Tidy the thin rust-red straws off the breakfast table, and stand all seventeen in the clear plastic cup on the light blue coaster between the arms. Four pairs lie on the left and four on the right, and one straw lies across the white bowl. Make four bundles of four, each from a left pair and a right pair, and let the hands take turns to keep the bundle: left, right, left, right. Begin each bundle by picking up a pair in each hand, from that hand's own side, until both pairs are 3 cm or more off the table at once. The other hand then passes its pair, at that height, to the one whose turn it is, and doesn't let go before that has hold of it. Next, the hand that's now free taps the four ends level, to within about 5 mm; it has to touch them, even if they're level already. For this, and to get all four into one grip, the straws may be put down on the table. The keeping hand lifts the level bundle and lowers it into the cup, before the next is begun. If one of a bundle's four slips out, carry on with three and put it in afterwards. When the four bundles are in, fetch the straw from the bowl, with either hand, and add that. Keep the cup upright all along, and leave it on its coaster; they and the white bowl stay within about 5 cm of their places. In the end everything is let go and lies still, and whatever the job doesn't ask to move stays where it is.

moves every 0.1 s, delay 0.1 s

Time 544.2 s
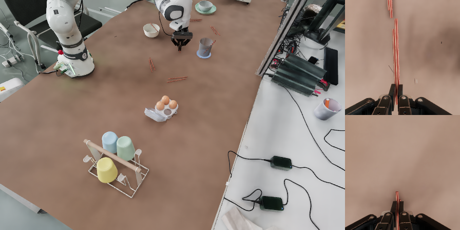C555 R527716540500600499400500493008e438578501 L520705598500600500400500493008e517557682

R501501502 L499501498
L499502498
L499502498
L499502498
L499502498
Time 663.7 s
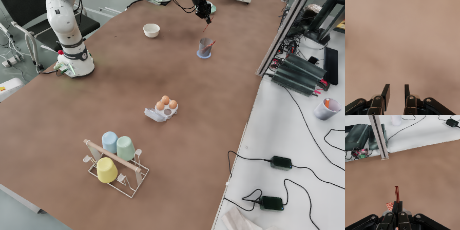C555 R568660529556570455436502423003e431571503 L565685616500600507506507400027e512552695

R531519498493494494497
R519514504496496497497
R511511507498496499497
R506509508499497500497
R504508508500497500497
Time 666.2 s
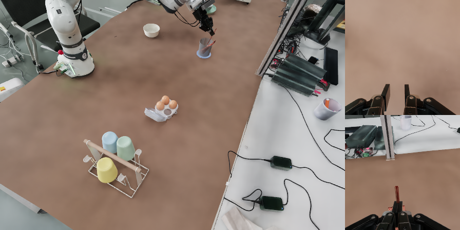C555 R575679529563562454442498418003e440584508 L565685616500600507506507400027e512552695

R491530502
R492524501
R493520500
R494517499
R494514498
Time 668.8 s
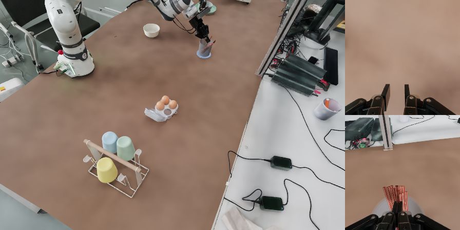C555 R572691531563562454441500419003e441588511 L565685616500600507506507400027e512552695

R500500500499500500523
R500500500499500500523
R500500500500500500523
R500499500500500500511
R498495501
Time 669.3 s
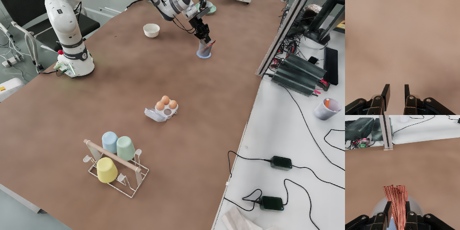C555 R572691531563562454441500419026e441588511 L565685616500600507506507400027e512552695

R495490502
R491482505
R486475506
R479467502
R472462498
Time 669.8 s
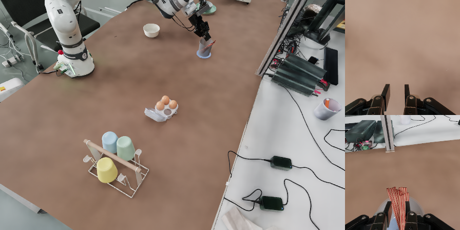C555 R570686533564562455442501419026e439584511 L565685616500600507506507400027e512552695

R464459489
R458458482
R457462476
R458466474
R466474477
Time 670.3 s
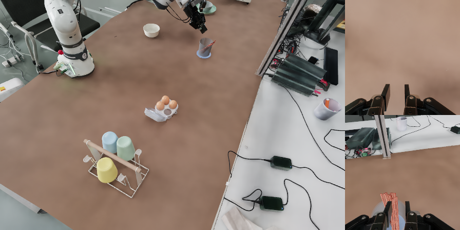C555 R560672529564562454441501419026e429571507 L565685616500600507506507400027e512552695

R474481481
R485489487
R493495493
R499499497
R502500499
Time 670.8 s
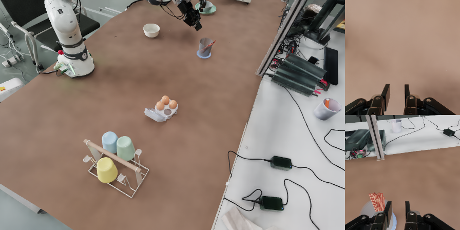C555 R552666524563562454441500419026e422563502 L565685616500600507506507400027e512552695

R503499499
R503499500
R503499501
R502499502
R502499503
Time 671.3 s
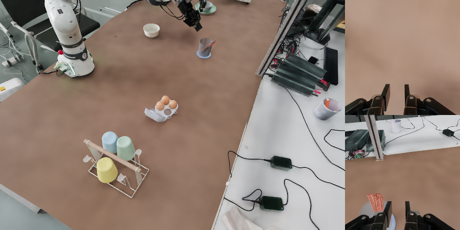C555 R552666523563562454441500419026e422563502 L565685616500600507506507400027e512552695

R502499502
R502499502
R502499501
hold
hold
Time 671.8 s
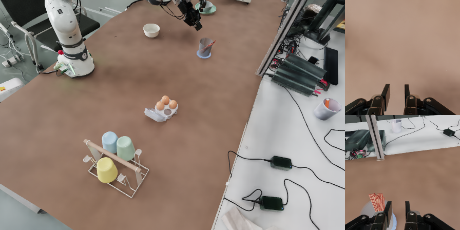C555 R552666524563562454441500419026e422563502 L565685616500600507506507400027e512552695

hold
R501502500
R501502500
R501502500
R501502500
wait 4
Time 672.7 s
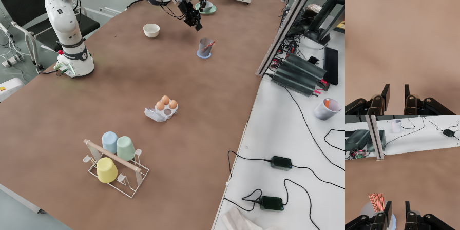C555 R552666524563562454441500419026e422563502 L565685616500600507506507400027e512552695

hold
hold
hold
hold
hold
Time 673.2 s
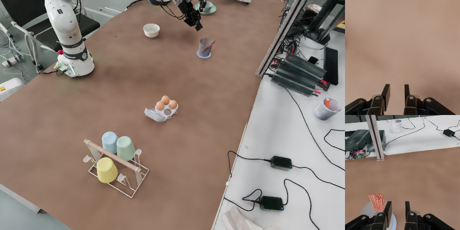C555 R552666524563562454441500419026e422564502 L565685616500600507506507400027e512552695

done
